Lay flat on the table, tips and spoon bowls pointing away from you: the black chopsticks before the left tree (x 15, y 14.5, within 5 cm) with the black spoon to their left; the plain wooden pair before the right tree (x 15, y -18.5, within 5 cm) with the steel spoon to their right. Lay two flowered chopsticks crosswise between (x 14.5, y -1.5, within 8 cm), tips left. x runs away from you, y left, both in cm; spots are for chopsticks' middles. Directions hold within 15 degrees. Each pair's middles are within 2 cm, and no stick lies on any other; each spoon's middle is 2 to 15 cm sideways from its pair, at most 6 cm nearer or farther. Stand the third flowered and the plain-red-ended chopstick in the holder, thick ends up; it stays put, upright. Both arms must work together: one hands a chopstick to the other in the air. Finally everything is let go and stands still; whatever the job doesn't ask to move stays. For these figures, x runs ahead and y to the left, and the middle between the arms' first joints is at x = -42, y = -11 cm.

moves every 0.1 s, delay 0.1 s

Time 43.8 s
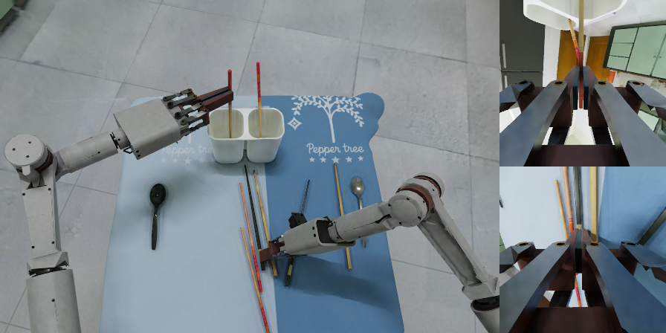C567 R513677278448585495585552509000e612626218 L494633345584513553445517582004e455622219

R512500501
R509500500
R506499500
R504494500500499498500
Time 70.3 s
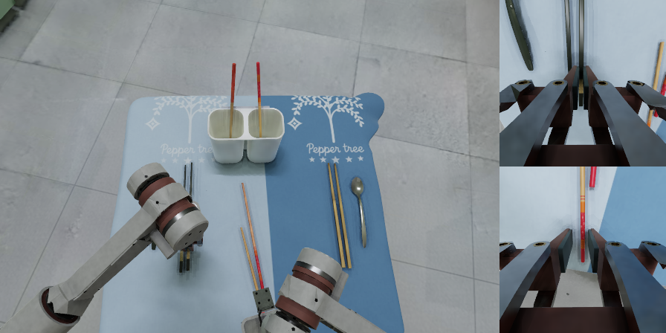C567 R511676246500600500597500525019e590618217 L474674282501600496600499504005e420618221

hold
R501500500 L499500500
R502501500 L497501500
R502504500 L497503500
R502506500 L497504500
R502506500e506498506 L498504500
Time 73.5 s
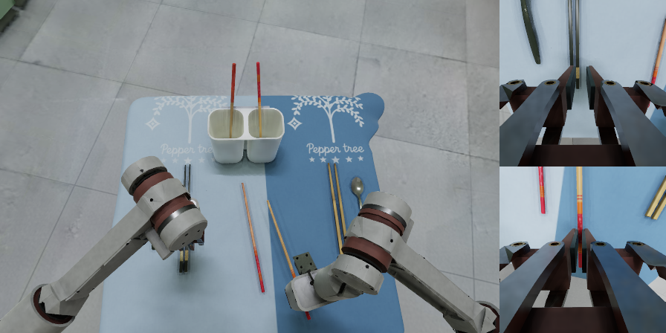C567 R533667263500600500595500532004e607615230 L478668281499600497600501508013e425617223

R553497541500498500500 L562500483502495499500
R553497540500498500500 L568499482502495499500e556512495
R544497534500498500500e524498505 L557501483501496500500e550509493
R538498529500498500500e516499502 L548502485501496499500
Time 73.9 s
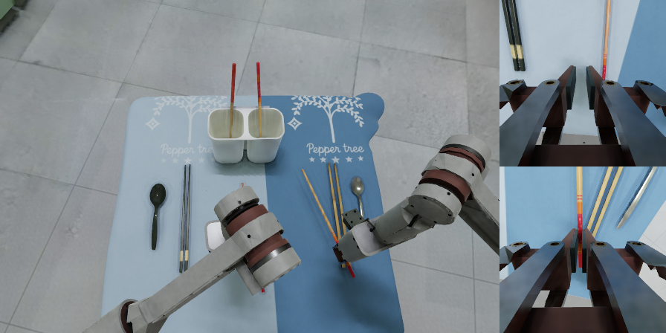C567 R554665281500600501593500536004e621614235 L506667274501600499599499515013e442621222

R522499516 L526507492
R510499508 L509513497
R503500503 L500514498
L497513499
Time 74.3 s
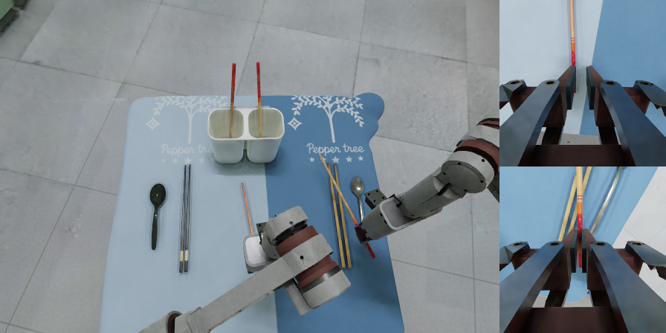C567 R559665285499600500593501537004e625613236 L512672272501600500598499518013e449623221

Re494504496 L497509500
Re492505495 L498505500
L499502500e503503495
Le504503496
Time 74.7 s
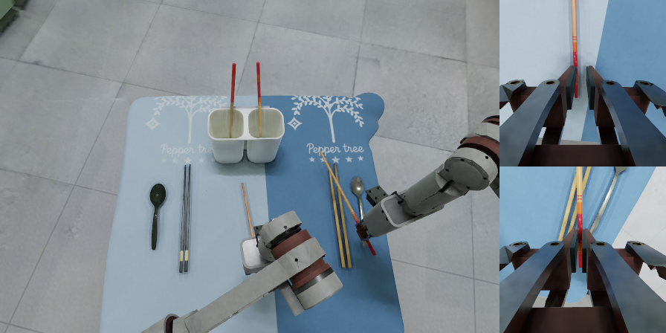C567 R559664286499600501593501537004e624614235 L510675272500600500598500518013e448624219

hold
hold
hold
hold
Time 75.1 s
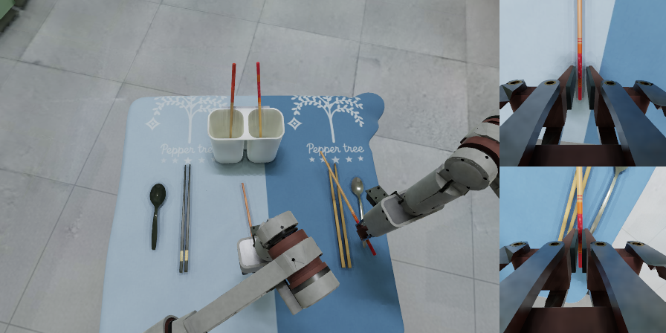C567 R559664286499600501593501537004e624614235 L510675272500600500598500518013e448624218

hold
L499503499500500500508
L499507498500500500508
L499507498500500500505
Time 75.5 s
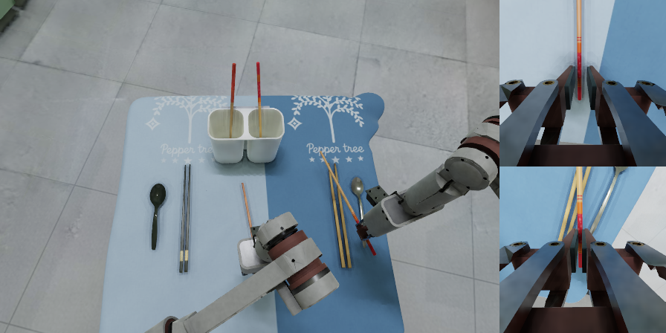C567 R559664286499600501593501537004e624614235 L510676272501600500598499518019e448625218

L500505499
L500504500
L500504500
L500503500
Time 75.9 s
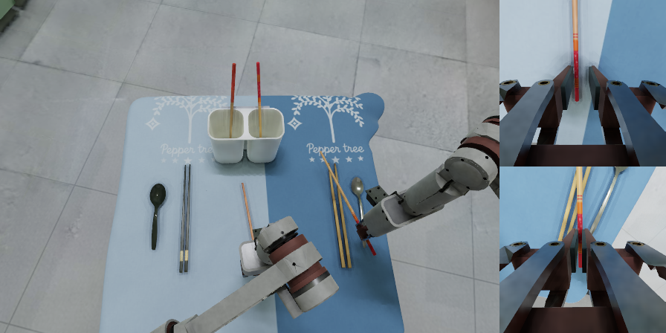C567 R559664286499600501593501537004e624614235 L511678271501600500598499518019e448625217

L500502500
hold
hold
hold
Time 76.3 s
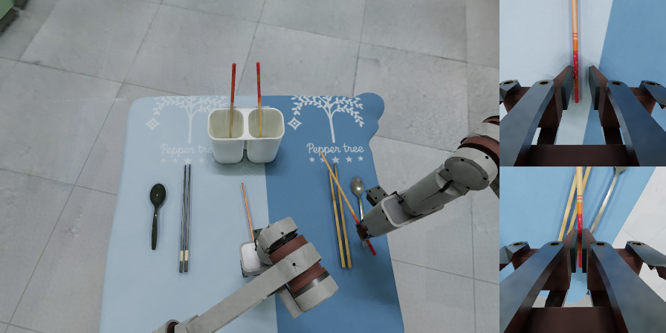C567 R559664286499600501593501537004e624614235 L511679271501600500598499518019e448626217

hold
L498501500500500500481
L496501499500500500481
L497501499500500500491
hold
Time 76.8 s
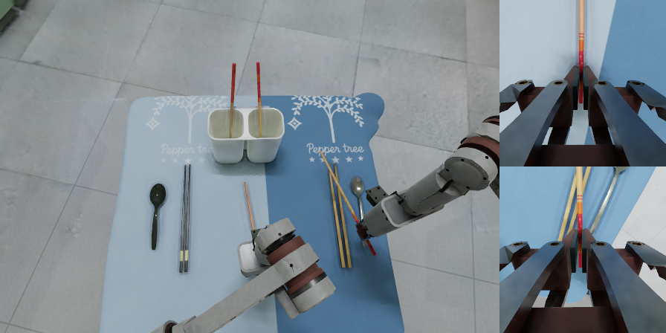C567 R559664286499600501593501537004e624614235 L510679271501600500598499518004e447626217

hold
hold
L500496500500500500504
L500491500
R498500498500496500500 L499479501
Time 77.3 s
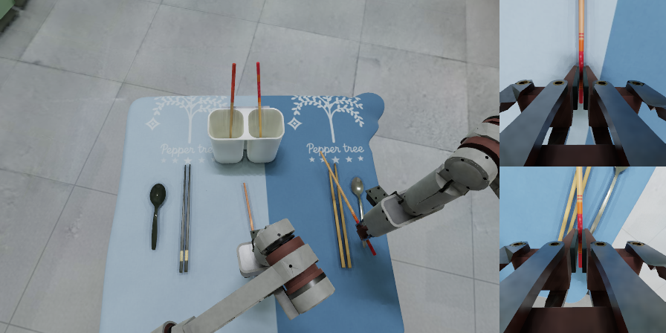C567 R559664286499600501593501537004e623614235 L509678271501600500598500518004e447625217

R495500495500493500500 L498469502
R482501490500480499500e487501497 L487474509500496500500
R471503486500467499500e481500498 L476481514500494500500
R462504493500459500500 L464488519500492500500
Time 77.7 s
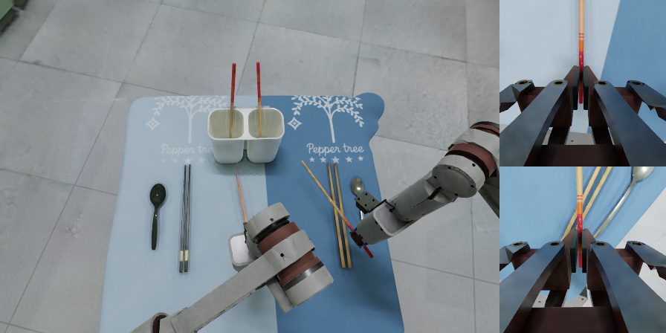C567 R553665282500600500577500564004e618612236 L504667273501600499598500522004e445623220

R458504503500453500500 L454493524500490500500
R459503526500454500500 L456494523501490500500
R461503545500456500500e454459519 L463495519501492500500e485499500
R471505545500468499500e454462511 L477497511500495500500e493500499
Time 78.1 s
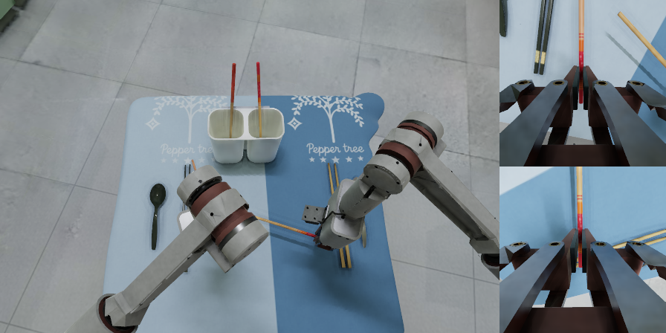C567 R535668291500600500514500599004e606603240 L486664282501600500594499535004e438622221

R480506538500480500500 L490498505
R491510521500491500500 L496499503
R497513505
R499516500
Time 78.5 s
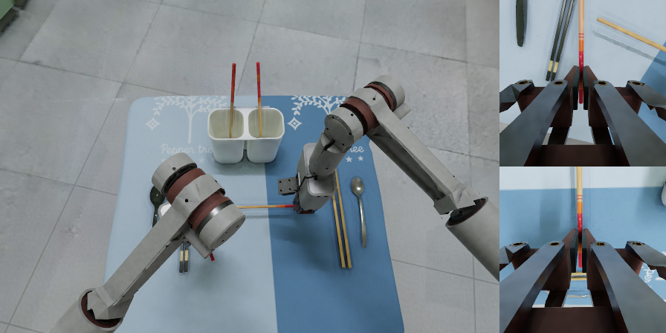C567 R529671302500600501497499600004e594592242 L483664283501600500593499537004e436621221

R500517499
R500514500
R500511499
R500507499e493504494
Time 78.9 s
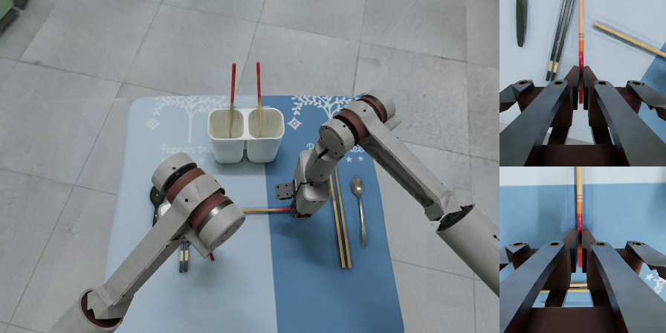C567 R529677302499600500497500600004e592594241 L483664284501600500593499537004e436621221

R500504500e493503495
R497502498
hold
hold
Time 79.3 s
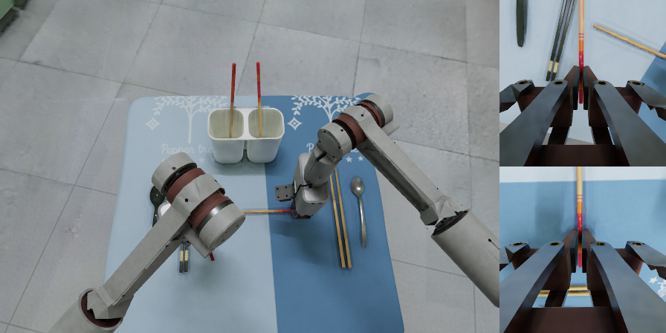C567 R529679302500600500497500600004e591594239 L483664284501600500593499537004e436621221

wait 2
R500500500500500500526
R500500500500500500526
R500490500500500500518
R500479500
R506472498 L504501501500497500500
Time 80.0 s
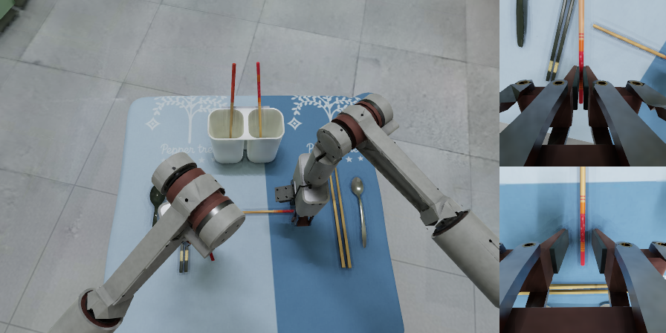C567 R529676300500600499496501600029e594595240 L483664284501600500593499537004e437621221

R515469497 L508501502500494500500
R535478491 L526502506499482500500
R552487485e546536491 L543502511499471499500
R562490482e550539485 L558502514500463498500
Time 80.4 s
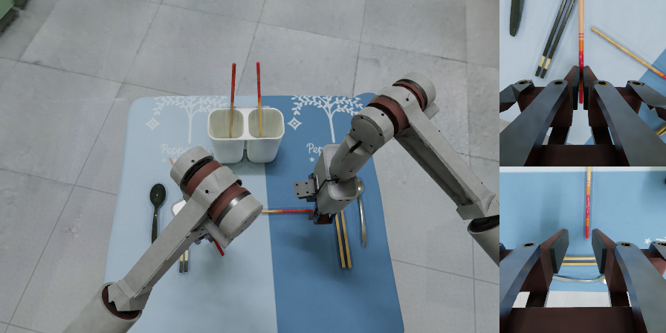C567 R543664297501600501496500600029e607602241 L492665287500600499579500561004e448620222

R565490479 L566503516499457498500
R567490479 L568503515499458498500
R568489479 L567503515499458499500e551472510
R561490482 L556504512499465499500e535472512
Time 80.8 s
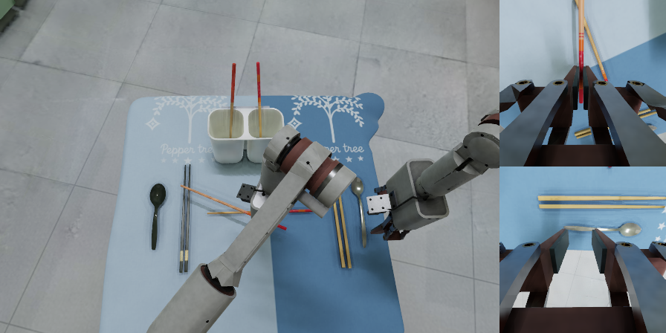C567 R571659289500600500496500600029e628614235 L520667295503600499522500597005e471614225

R553492485e535514483 L543503511500473499500
R534495491e519510487 L523507505499485500500
R515498495 L507511501500496500500e493495508
R507500498 L499512501e484500508
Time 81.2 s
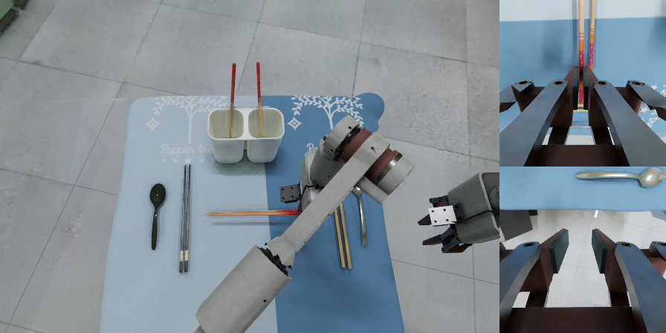C567 R587656285500600500497500600029e640618231 L534670297505600500497501600005e479606228

L494512501
L496508501
L499505500e489496508
L499503500e489496508
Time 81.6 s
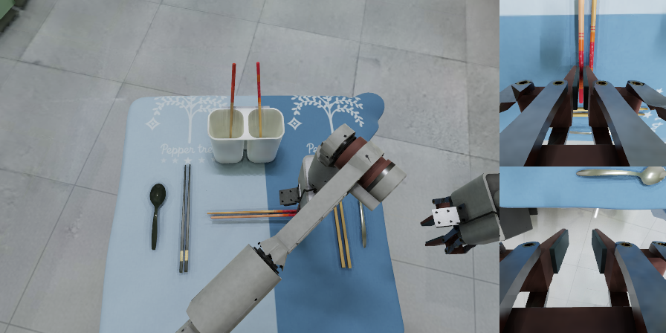C567 R587656285500600500497500600029e641618231 L532674297505600500497501600005e475606230

L497500501
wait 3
L498501501
L496501502
L496502502e490494509
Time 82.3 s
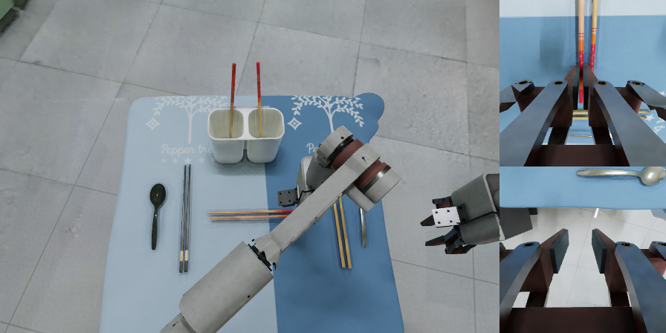C567 R587656285500600500497500600029e641618231 L531675298504600500497500600005e472606232

L497505502e487493510
L496504503
L499503501
L500503500
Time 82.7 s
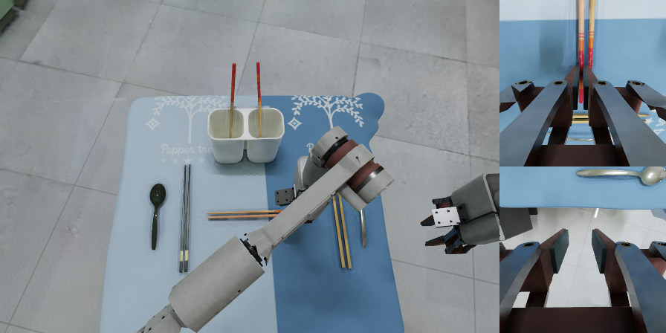C567 R587656285500600500497500600029e641618231 L530676299504600500497500600005e469604234

L500503500e492493508
Le492493508
L497500501
hold
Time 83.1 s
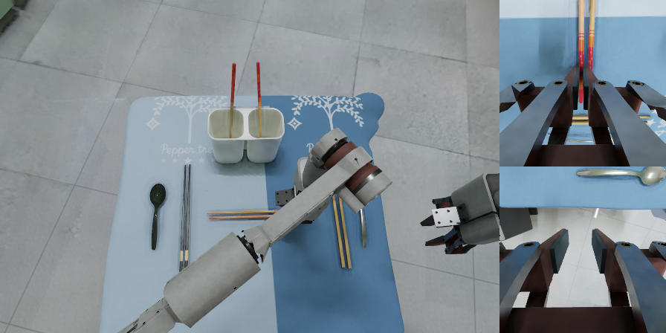C567 R587656285500600500497500600029e641618231 L530677299504600500497500600005e467603236

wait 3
L500499500499499500514
L500499500499499500508
L500492500
L500485500
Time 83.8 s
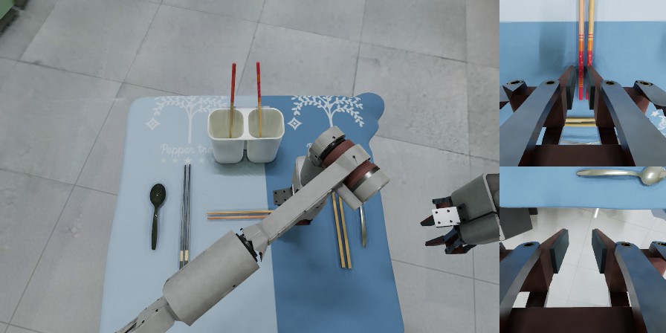C567 R587656285500600500497500600029e641618231 L529676299503600499496501600013e466602236

L494479500e489494507
L487475498e483496507
L466482497
L450490493
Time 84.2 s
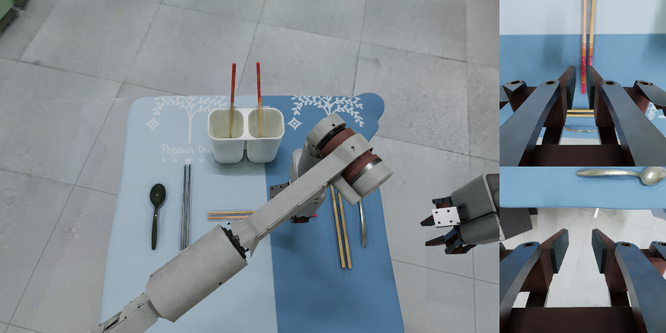C567 R587656285500600500497500600029e641618231 L523666298504600500497500600013e458603237

L438494491
L433494490
L431494489e451520482
L430494490e453518479
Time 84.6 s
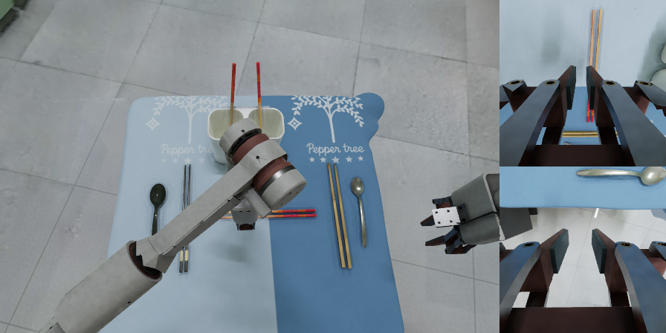C567 R587656285500600500497500600029e641618231 L495663292504600499497501600013e437610232

L432495489
L431494489
L430493490
L431493490
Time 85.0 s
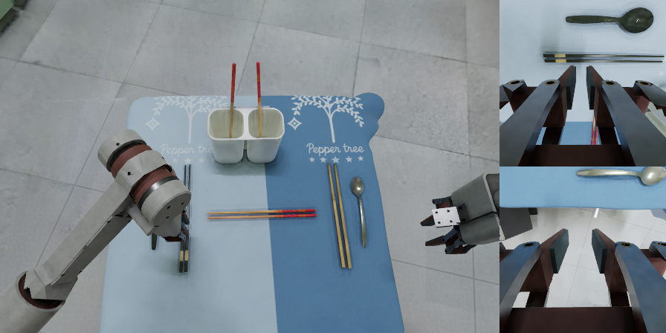C567 R587656285500600500497500600029e641618231 L466660287504600500496501600013e416614222

L429494490e460504474
L430493490e464503473
L440495490
L447495491
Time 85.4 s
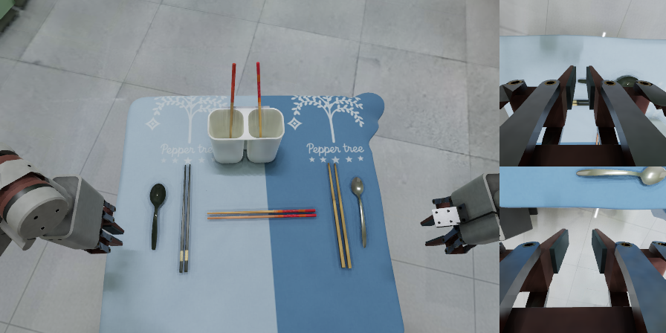C567 R587656285500600500497500600029e641618231 L437658281504600500496501600013e401615212

L466497495
L483499498
L495499499
hold
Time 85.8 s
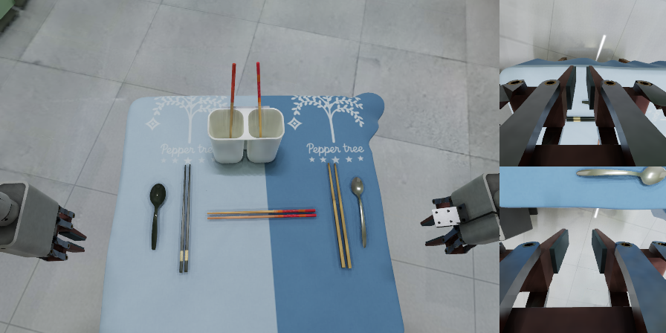C567 R587656285500600500497500600029e641618231 L428657279504600499496501600013e393613208

hold
hold
hold
hold
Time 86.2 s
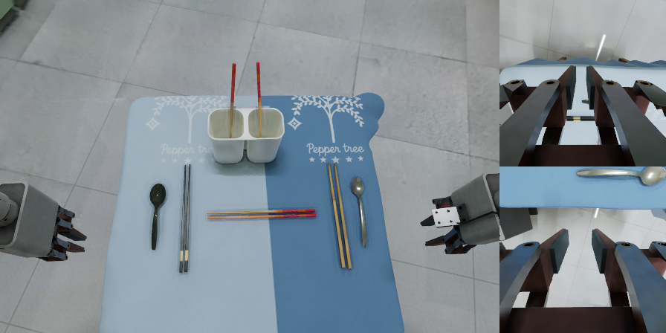C567 R587656285500600500497500600029e641618231 L428657279504600500496501600013e393613208

hold
hold
hold
hold
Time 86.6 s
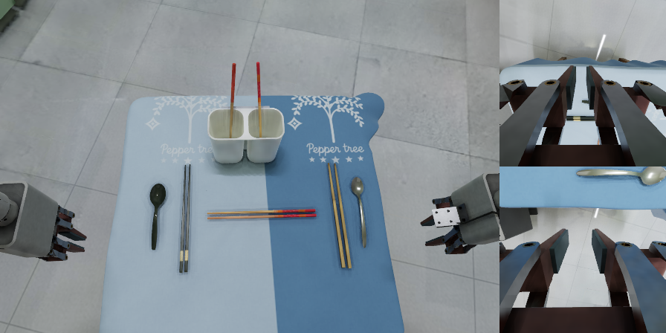C567 R587656285500600500497500600029e641618231 L428657279504600500496501600013e393613208

hold
hold
hold
hold
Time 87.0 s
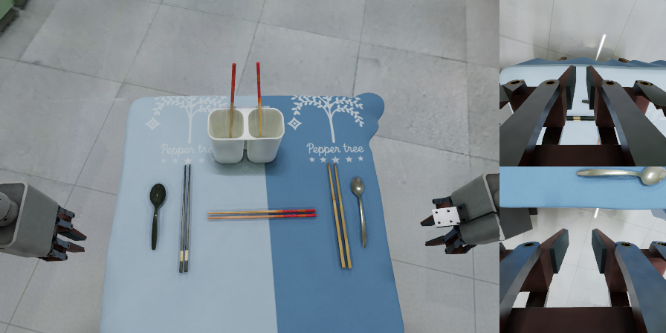C567 R587656285500600500497500600029e641618231 L428657279504600500496501600013e393613208

done
